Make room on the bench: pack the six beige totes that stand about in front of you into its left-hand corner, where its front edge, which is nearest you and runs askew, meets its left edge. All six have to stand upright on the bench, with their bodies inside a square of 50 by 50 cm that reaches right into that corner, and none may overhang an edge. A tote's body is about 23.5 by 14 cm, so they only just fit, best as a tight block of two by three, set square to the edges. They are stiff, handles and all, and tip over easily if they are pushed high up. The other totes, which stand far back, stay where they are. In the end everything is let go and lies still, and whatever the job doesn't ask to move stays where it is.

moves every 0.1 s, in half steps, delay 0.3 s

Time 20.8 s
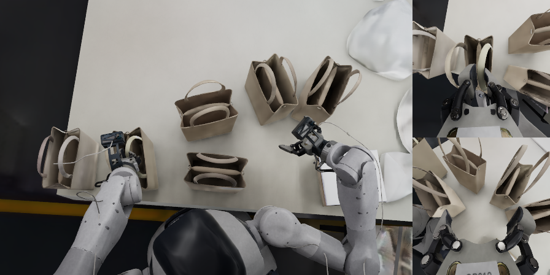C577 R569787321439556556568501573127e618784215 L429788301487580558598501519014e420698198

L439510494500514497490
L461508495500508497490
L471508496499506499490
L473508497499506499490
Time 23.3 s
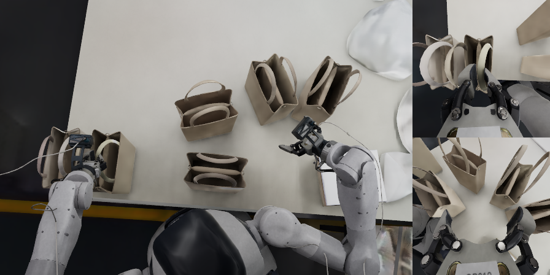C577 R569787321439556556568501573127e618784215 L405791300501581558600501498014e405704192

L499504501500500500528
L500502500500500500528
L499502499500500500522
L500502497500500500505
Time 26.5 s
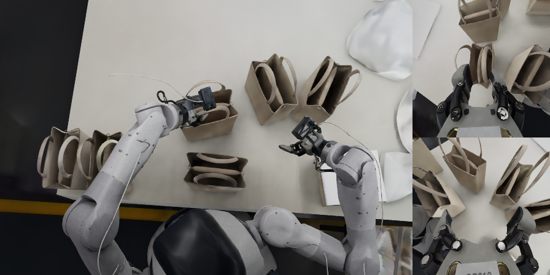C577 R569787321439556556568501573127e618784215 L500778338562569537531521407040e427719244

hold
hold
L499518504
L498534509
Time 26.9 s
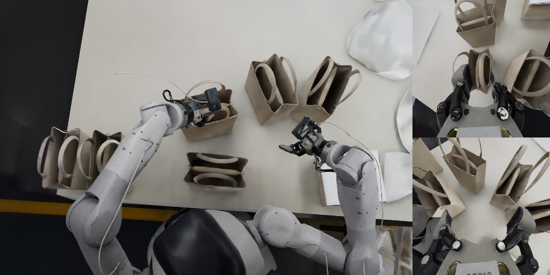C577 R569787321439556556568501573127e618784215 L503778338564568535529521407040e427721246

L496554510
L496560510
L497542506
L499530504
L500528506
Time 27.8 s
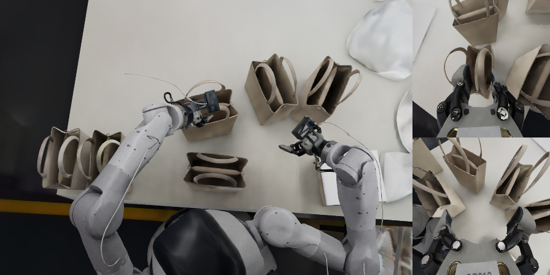C577 R569787321439556556568501573127e618784215 L503791341564568536529521407040e427726250

L500502500500500500473
L500502500499500501486
L500502500499500501486
L501502499500500500486
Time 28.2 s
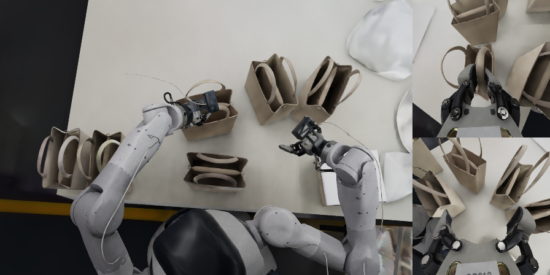C577 R569787321439556556568501573127e618784215 L502793341565568535529521407015e427727251

L501494499
L501488499
L500474500
L500458503
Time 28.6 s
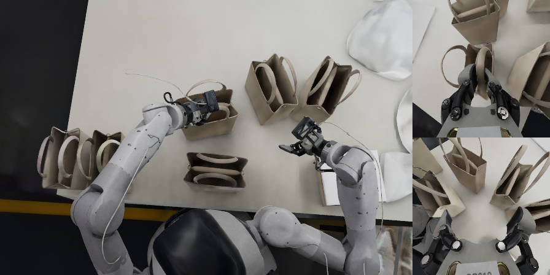C577 R569787321439556556568501573127e618784215 L502793341564568535529521407015e427727251

L502464504
L502476507
L500488506
L500490506
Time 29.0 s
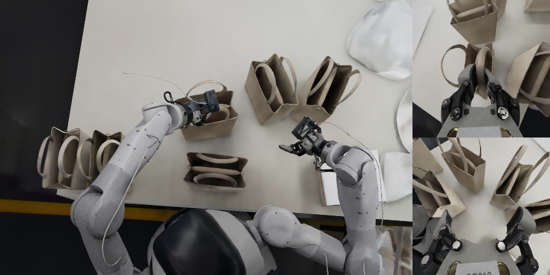C577 R569787321439556556568501573127e618784215 L502790340564569534528520406015e428726250

L502490504
L502490504
L500492503
L500494503
L499496501
hold
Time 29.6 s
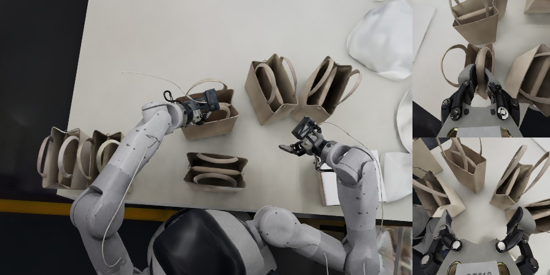C577 R569787321439556556568501573127e618784215 L502788341564569535529521406014e428726250

hold
hold
hold
L487500502500496500490
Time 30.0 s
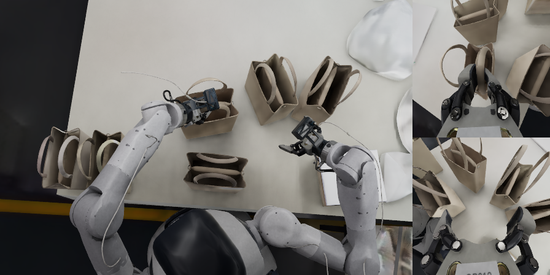C577 R569787321439556556568501573127e618784215 L502788341564568535529521407014e427725250

L475500504500492500490
L452500511500484500490
L437502516497478500490
L429504522497472500490
L428504527500470500490
L442504520500476500490
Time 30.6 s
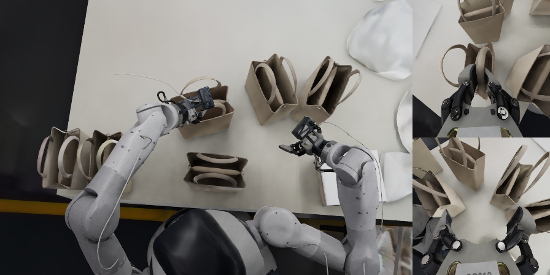C577 R569787321439556556568501573127e618784215 L496787343562568540537521409014e425724248

L442504523499478501490
L438504528499476501490
L441502527499478501490
L439500529500478500490
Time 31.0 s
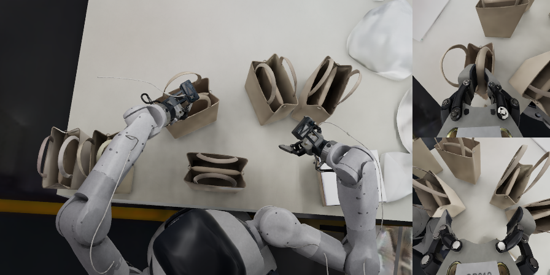C577 R569787321439556556568501573127e618784215 L484787348554567551553520418014e420723245

L437502532500476500490
L441504530499478501490
L442506529499478501490
L437504532500476500490
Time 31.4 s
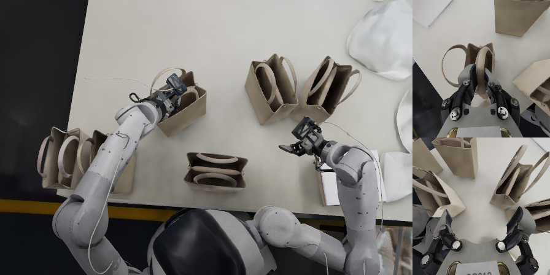C577 R569787321439556556568501573127e618784215 L472787353545567559566520427014e418723245

L441506527500480503490
L438504528500478503490
L436504529500476500490
L443504524499480501490
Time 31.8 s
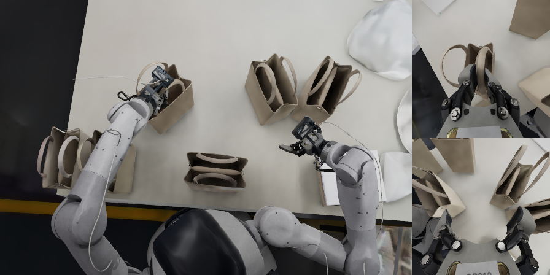C577 R569787321439556556568501573127e618784215 L461787360535567565577520439014e417724245

L440506525499480501490
L434504526500476500490
L440506522499478501490
L442506520499480501490
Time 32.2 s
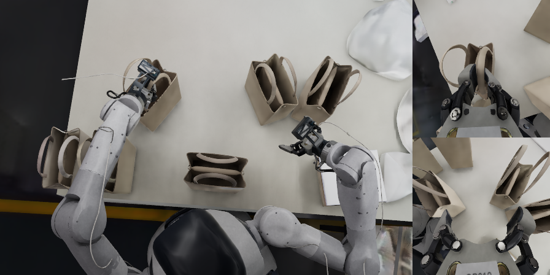C577 R569787321439556556568501573127e618784215 L449787365524567570585520451014e417725246

L435504522499478501490
L439504518499482501490
L437504516500482500490
L432506517500478500490
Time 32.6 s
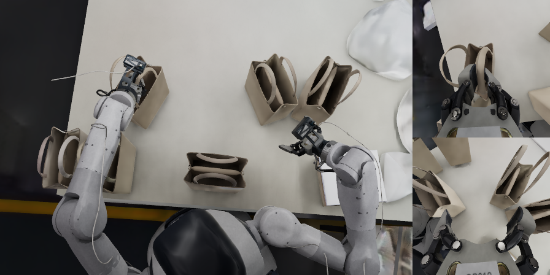C577 R569787321439556556568501573127e618784215 L437787370513568572592519465014e416727247

L436506512499482501490
L435504509500482503490
L431504508499482501490
L437504505499484501490
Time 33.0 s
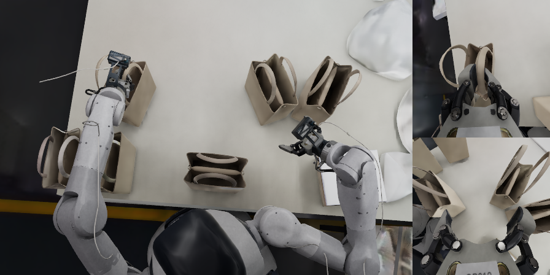C577 R569787321439556556568501573127e618784215 L424787373503568574596519478014e415730249

L435504501499484501490
L429504496499484501490
L433504497499486501490
L433504491500486500490
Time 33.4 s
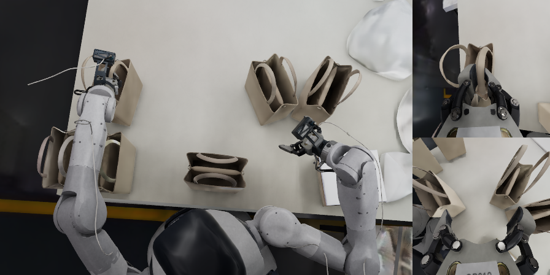C577 R569787321439556556568501573127e618784215 L412787374494568573597520489014e414732250

L430504486500486500490
L435504485499488501490
L439510481499492501490
L442514478499494501490
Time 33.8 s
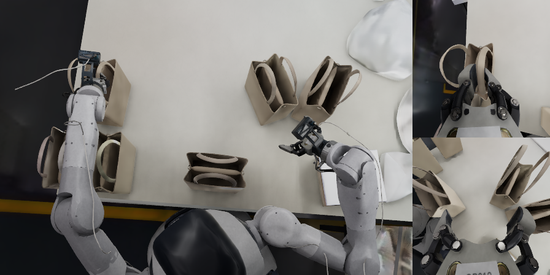C577 R569787321439556556568501573127e618784215 L399787373487568573598519499014e412734249

L443514476
L468508485
L477506487
L478506486
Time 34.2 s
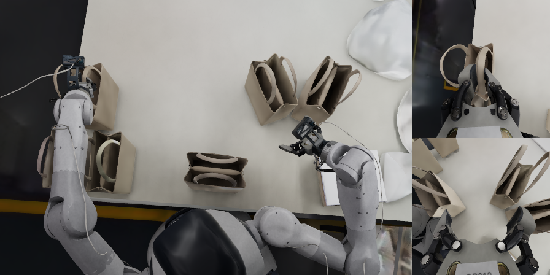C577 R569787321439556556568501573127e618784215 L387789369483568571598519505014e407734247

L474506484
L478504488
L484504491
L490502493
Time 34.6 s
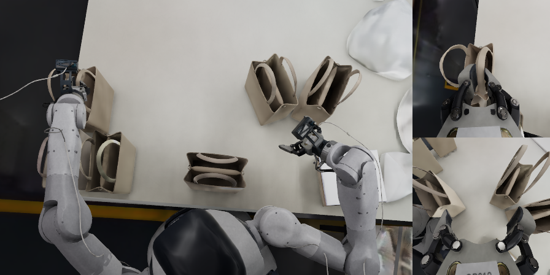C577 R569787321439556556568501573127e618784215 L382790367483568571598519505014e404734245

L490502493
L490502493
L487502491
L487502491
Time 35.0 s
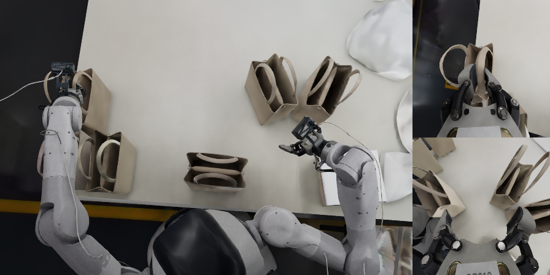C577 R569787321439556556568501573127e618784215 L379790365483568571598519505014e403733243

L493500493
L496500496
hold
hold
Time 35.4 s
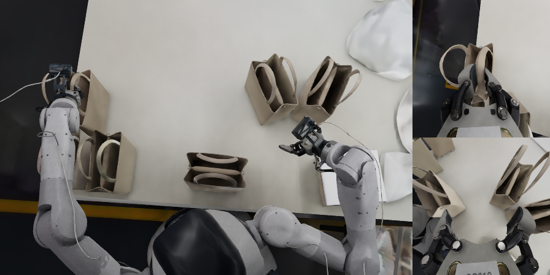C577 R569787321439556556568501573127e618784215 L377791364483568571598519505014e402733242

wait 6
L501506499503500503490
L501512496
L500514494
L496512496
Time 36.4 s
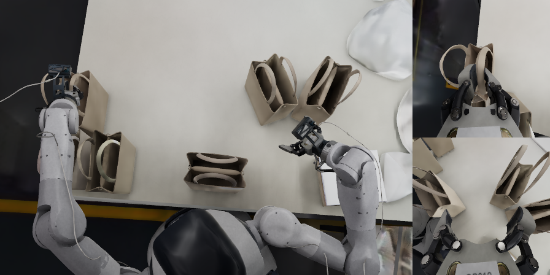C577 R569787321439556556568501573127e618784215 L377791363482568572598520505014e401733242

L496506499503500500528
L497506497500500500528
L497506497499498499522
L500508497499500499505
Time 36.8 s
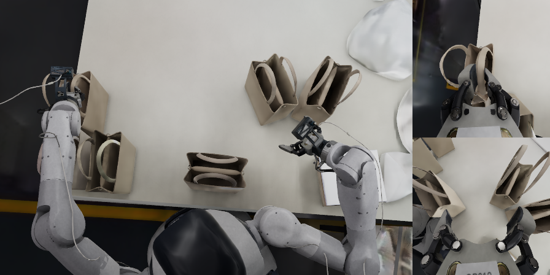C577 R569787321439556556568501573127e618784215 L377792363482566573598521505017e401732241

L501508499
L501508499
L500508497
L507478498
